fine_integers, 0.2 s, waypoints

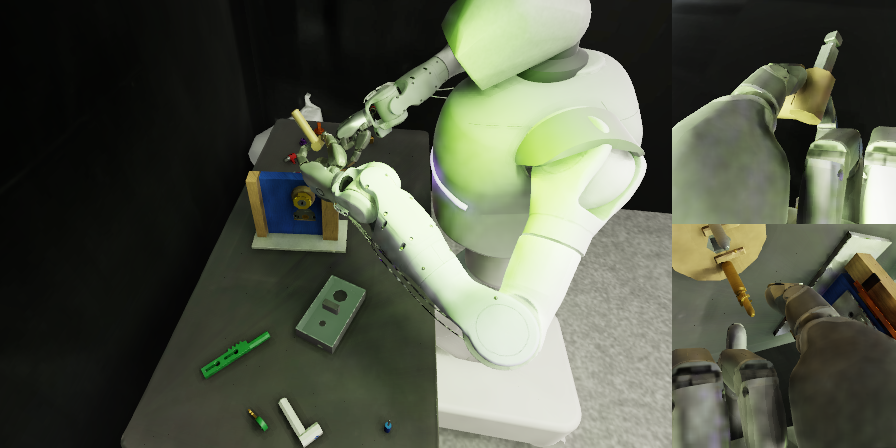R 394 -262 90, 16 36 -92, -90 43 0, 31, tips -51 -71 199, -49 -110 198, -29 -73 101, -9 -76 96, 11 -84 87. L 442 -11 331, 6 -99 11, 75 -3 -66, 19, tips -43 82 193, -44 111 194, -23 80 98, -2 81 92, 15 86 84. Camera 364 727 826, 4 -70 -72, -100 -5 0
39408,-26196,9022,-14920,23529,3096,3128,-5127,-7052,19907,-4895,-10998,19819,-2907,-7336,10075,-887,-7647,9592,1055,-8449,8701,44191,-1074,33095,6674,16193,-17608,1873,-4261,8248,19336,-4358,11114,19363,-2309,7988,9811,-226,8108,9239,1494,8578,8400

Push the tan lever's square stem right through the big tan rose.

39473,-26402,8816,-15105,23544,2764,3011,-5134,-7043,19911,-4926,-11074,19842,-2908,-7337,10075,-889,-7650,9589,1055,-8450,8701,44259,-863,33187,6177,16133,-17965,0,-4262,8242,19338,-4350,11094,19355,-2315,7998,9799,-226,8107,9240,1494,8578,8400
